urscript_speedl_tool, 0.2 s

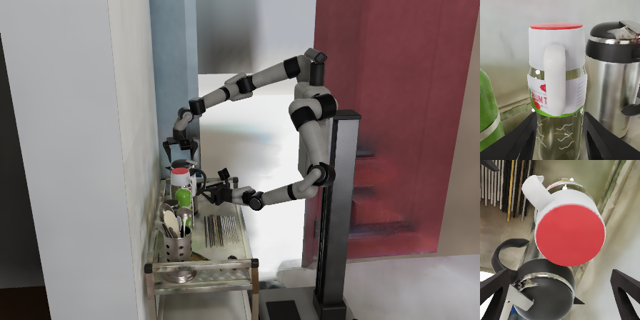R -249 641 1771, 0 100 1, -94 0 -35, 89. L -144 755 1699, -89 1 46, 46 1 89, 41. Camera 957, 0 34 94, 100 0 0

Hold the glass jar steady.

speedl(in_tool([0.013, 0.013, 0.019, 0.00, 0.00, 0.00]), a=5) # right
rq_move(2) # right
speedl(in_tool([0.013, -0.017, 0.058, -0.26, 0.01, -0.02]), a=5) # left
rq_move(135) # left
